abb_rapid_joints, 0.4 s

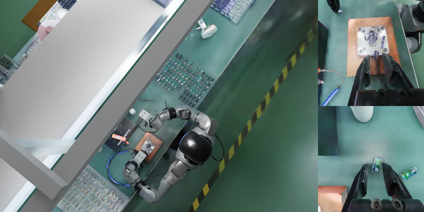R joints -53 -6 37 11 105 40 -89, 306 13 16, 41 1 -91, 0 -100 -1, 25. L joints -11 84 -23 3 -35 -15 -75, 197 194 47, -4 -71 -70, -100 6 0, 22. Camera 164 82 1460, 9 -12 -99, -80 -60 0
T_ROB_R: MoveAbsJ [-53.3,-6.1,37.3,10.7,105.2,40.4,-88.8], vmax, fine, tool0;
T_ROB_R: g_MoveTo 25.5;
T_ROB_L: MoveAbsJ [-11.1,83.9,-22.7,3.1,-35.0,-14.9,-75.4], vmax, fine, tool0;
T_ROB_L: g_MoveTo 21.7;

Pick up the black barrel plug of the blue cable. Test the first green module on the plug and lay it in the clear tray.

T_ROB_R: MoveAbsJ [-51.6,-3.7,33.4,11.6,101.7,44.2,-89.4], vmax, fine, tool0;
T_ROB_R: g_MoveTo 25.2;
T_ROB_L: MoveAbsJ [-10.9,83.4,-23.4,3.3,-34.6,-15.1,-74.7], vmax, fine, tool0;
T_ROB_L: g_MoveTo 22.0;
